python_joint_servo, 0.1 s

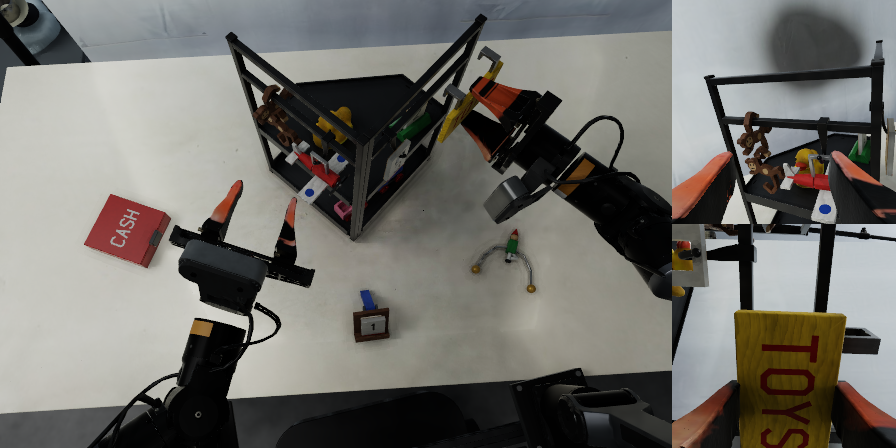R joints -6 82 -47 -63 -50 -40, 384 -137 355, 72 69 0, -1 0 100, 60. L joints -62 52 -30 -73 -43 75, 280 131 350, 93 -36 -2, -35 -92 -16, 60. Camera 73 59 874, 31 -2 -95, -8 -100 -1
right.servo_j([-0.096, 1.433, -0.826, -1.096, -0.878, -0.699])
right.gripper.move(0.060)
left.servo_j([-1.084, 0.915, -0.528, -1.277, -0.750, 1.306])
left.gripper.move(0.060)

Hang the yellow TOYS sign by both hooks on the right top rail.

right.servo_j([-0.096, 1.433, -0.827, -1.096, -0.876, -0.699])
right.gripper.move(0.053)
left.servo_j([-1.059, 0.903, -0.547, -1.281, -0.742, 1.327])
